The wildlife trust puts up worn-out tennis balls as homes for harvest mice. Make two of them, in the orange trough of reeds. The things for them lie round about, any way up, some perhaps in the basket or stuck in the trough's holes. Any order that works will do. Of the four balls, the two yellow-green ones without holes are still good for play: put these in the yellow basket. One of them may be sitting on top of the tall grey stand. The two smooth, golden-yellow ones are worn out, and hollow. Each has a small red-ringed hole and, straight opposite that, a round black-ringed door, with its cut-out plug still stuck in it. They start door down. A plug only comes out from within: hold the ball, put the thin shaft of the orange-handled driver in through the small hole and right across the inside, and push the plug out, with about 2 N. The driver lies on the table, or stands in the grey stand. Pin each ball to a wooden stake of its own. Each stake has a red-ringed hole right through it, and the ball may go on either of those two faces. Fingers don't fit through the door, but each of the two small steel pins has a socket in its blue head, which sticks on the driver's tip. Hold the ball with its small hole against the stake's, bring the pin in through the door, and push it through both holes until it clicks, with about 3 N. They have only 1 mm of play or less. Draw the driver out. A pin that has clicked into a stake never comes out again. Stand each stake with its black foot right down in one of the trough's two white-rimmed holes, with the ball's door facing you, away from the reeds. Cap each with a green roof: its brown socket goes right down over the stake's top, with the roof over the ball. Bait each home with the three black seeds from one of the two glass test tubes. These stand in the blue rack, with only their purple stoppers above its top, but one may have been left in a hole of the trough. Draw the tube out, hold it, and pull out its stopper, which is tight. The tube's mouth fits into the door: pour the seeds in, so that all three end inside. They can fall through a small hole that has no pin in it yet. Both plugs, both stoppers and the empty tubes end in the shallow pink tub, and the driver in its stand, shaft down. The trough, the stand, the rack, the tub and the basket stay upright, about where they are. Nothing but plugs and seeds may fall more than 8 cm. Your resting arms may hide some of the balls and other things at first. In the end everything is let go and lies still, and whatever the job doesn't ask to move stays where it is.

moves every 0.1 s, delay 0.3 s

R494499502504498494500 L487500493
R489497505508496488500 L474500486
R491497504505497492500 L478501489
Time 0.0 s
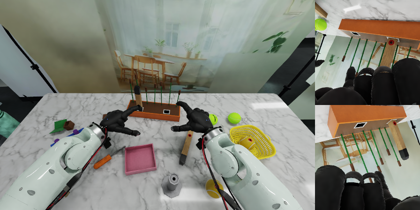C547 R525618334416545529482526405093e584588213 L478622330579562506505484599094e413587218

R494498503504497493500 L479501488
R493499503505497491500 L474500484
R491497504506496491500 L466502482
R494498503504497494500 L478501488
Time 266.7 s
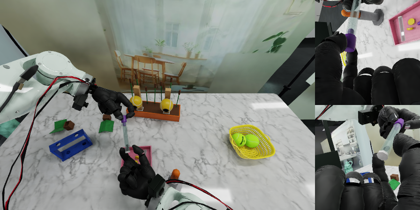C547 R479598293481455587589455496033e577591197 L476587313561516423541577549013e400547257

R499497505500500500465
R500498503500500501465
R501500501499500500494
R501500501500500500494
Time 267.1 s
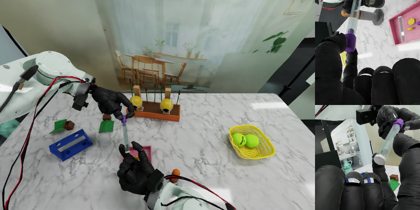C547 R478598295480455587589454497021e576591198 L476587313561516423541577549013e400547257

R501500501500500500494
hold
hold
hold
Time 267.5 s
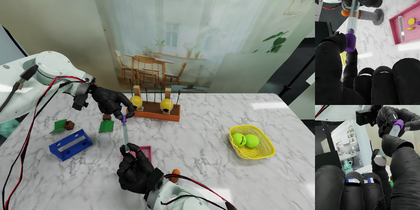C547 R478597296480456587589454497010e576591199 L476587314561516423541577549013e400547257

hold
L500498503
L499497506
L498496508
L498496508
L498496509501498500491
L498497509
L498497509
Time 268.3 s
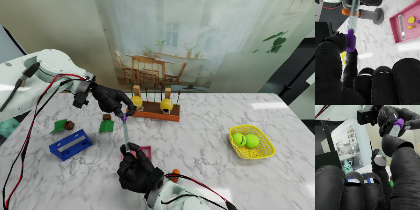C547 R478597296480456587589454497010e576591199 L476586315561516422541577548013e401547258

L499498505
L498496506
L497494508500501500491
L498495506
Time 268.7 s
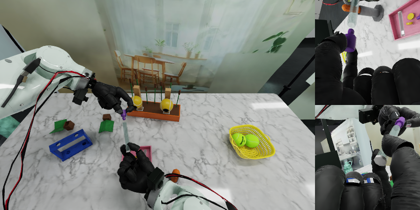C547 R478597296480456587589454497010e576591199 L475585318562516423541577550013e403546259

L500498503
hold
hold
R500486500498501501494 L498509502505500500491
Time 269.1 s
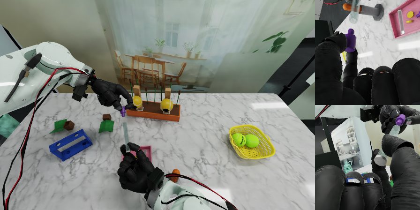C547 R478597296480456587589454497010e576591199 L475584320561516423541577549013e404545261

R501473501496501501494 L498519503510501500491
R507463505496501502494 L499526495512501500491
R513464509496501502494 L501529489513501500491
R513470509497501502494 L500526487510502500491
R519485514497502502494 L500525486510502500491
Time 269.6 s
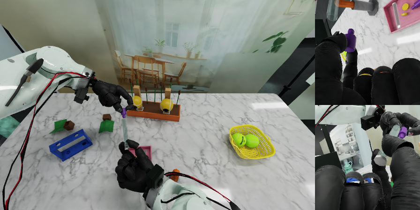C547 R479591296481460590589455499010e576591198 L474588321561525425542571557013e403547259

R526499519496502502494 L501527487512502500491
R528504521496502501494 L501527486511502500491
R527510520496502501494 L501526486511501500491
R527514520496502501494 L501527486512501500491
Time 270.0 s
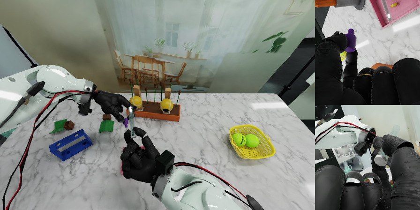C547 R485583301484466593591458500010e578590199 L475599318560538430543559568013e398550253

R527516520496502500494 L501527485511502500491
R526517519496502501494 L501527486511502500491
R525519519496502501494 L501527486511502500491
R524520518496502501494 L501527485511502500491
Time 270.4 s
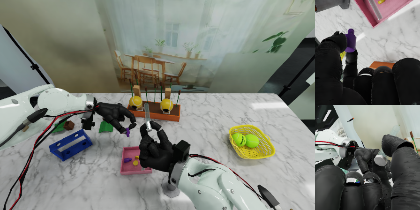C547 R496587309487472595592460501010e582589200 L475609314558551437544545578013e394553247

R522522517496502501494 L501527486511502499491
R520526515496502501494 L501527486511501499491
R519527514496502501494 L501527486511501500491
R513530511496503502494 L502528486511502500491e500513486
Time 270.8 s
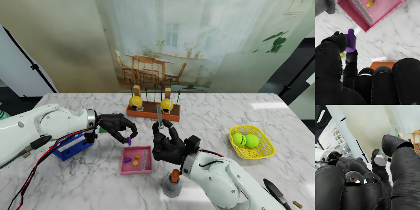C547 R506595316490478597593462501010e584589202 L476620310557562446546530584013e392556242

R508533507496503502494 L502529487511501500491e502515486
R504533504495502502494 L502527488511501499491
R503531508495502501494 L500531490510501499491
R501530513496502502494 L500536490509500500491
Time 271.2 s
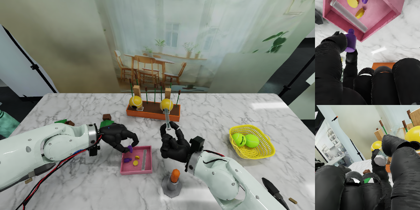C547 R512607321494484598594465500010e583589204 L476630305555572458548514586013e391560237

R499517509 L500524492504500500491
R499505511 L500518495
R498498517 L500518501
R499498513 L500514499500500501527
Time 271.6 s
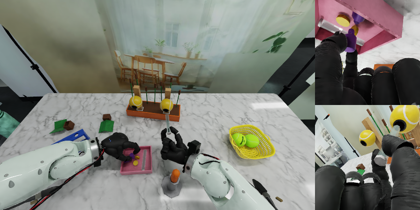C547 R513620324497490599594467500010e579591207 L477642302556577468550500587013e393565234

R499499505 L499507498499500501527
L497506497499500501516
L498504497
R498499500 L499504497
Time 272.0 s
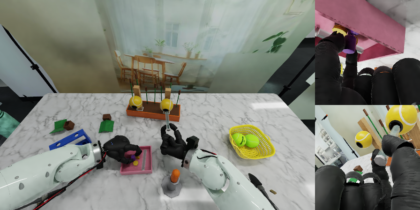C547 R513620328497490599594467499010e577591211 L477646302556576469550499587024e396567235

R498499500 L499504497
L499504497
L499494497
L499486497
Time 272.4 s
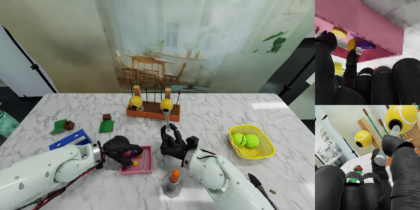C547 R513620328497490599594467499010e577591211 L477646302556576469550499587033e395567234

L500481500
L500486503
L500488503
L500489502
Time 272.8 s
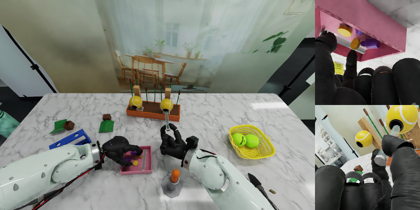C547 R513620328497490599594467500010e577591211 L477644301555577467550501587033e394566234

L500488502
L499489502
L499490502
L500490502
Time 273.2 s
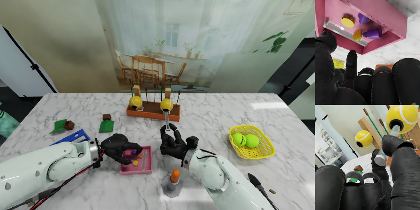C547 R513620328497490599594467500010e577591211 L477640301555577467550501586033e392564233

L500490502
L500492502
L500496502
L500498502
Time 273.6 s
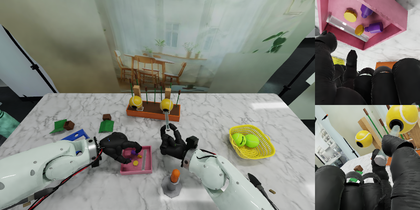C547 R513620328497490599594467500010e577591211 L477636301555577467550501586033e391562232

L500498502
L500498502
L500498502
L500498502
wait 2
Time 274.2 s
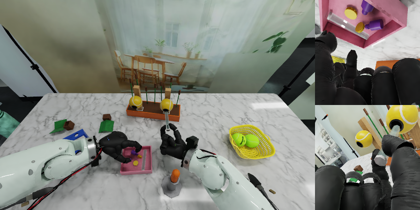C547 R513620328497490599594467500010e577591211 L477635301555577468550500587033e390562232

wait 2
R499498502
R498497504500502500494
R498497506
R499498507
R500499508
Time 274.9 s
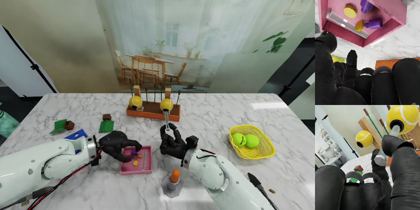C547 R513620329497490599594467499010e577591211 L477635302556577468550500587033e390562232

R500500507
R500499506
R500499505
R500500503
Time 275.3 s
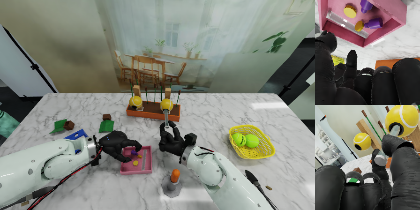C547 R512619332499489599594467498010e575592213 L477635302556577468550500587033e390562232

hold
hold
hold
hold
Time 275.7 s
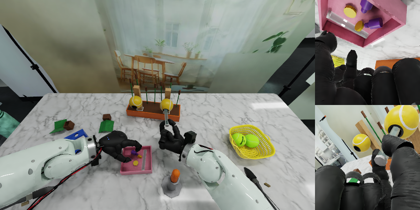C547 R512619333499489599594467498010e575592215 L477635302556577468550500587033e390562232

R500491501496500501494
R500482502492500501494
R501481503490501500494
R502487503489501500494
R501490502489500500494
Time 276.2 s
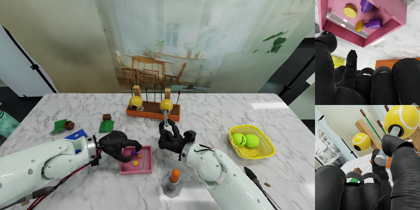C547 R511618333498495600595468500010e575591215 L477635302556577468550500587033e390562232

R502490504489501500494
R502490504489501500494
R501489504489500500494
R501494502489500499494
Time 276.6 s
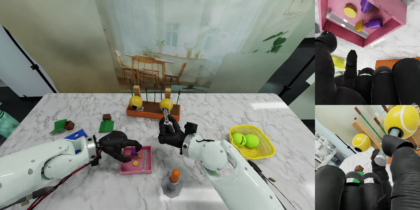C547 R511614334499513599595468505010e576591216 L477635302556577468550500587033e390562232

R501499500489500498494
R500501498491499499494
R500498500497500500494
hold
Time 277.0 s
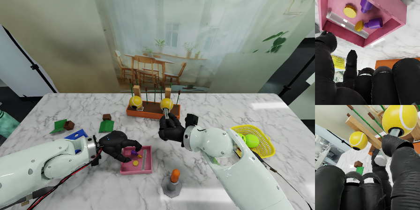C547 R512613334499531595594468511010e576590219 L477635302556577468550500587033e390562232

hold
hold
hold
hold
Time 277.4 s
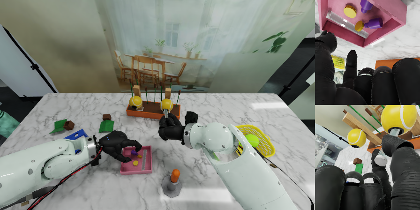C547 R512612334499535594594468513010e576590221 L477635302556577468550500587033e390562232

hold
hold
hold
hold
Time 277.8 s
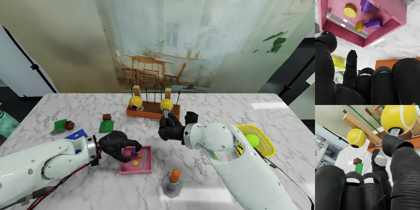C547 R512613334499535594594468513010e576590221 L477635302556577468550500587033e390562232

hold
hold
hold
hold
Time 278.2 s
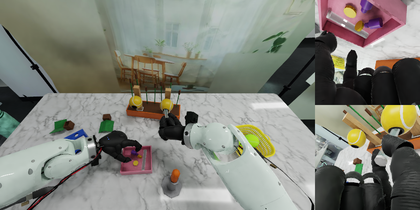C547 R512612334499535594594468513010e576590221 L477635302556577468550500587033e390562232

hold
hold
hold
hold
